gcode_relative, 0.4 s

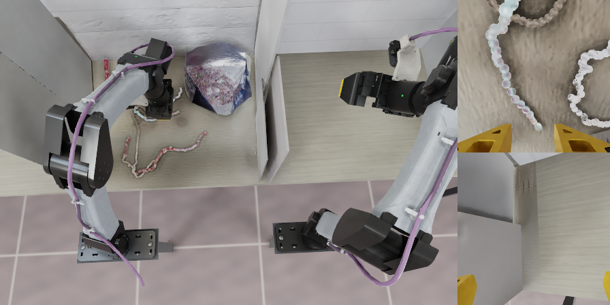R 274 -328 290, 52 31 -79, -1 -93 -37, 93. L 375 133 43, 8 -3 -100, 100 -5 8, 26. Camera -28 -31 878, 30 -2 -95, -5 -100 0

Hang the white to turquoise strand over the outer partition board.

T2 G91 G1 X-12.1 Y7.3 Z-7.5 A0.4 B2.0 C5.0 S26.0
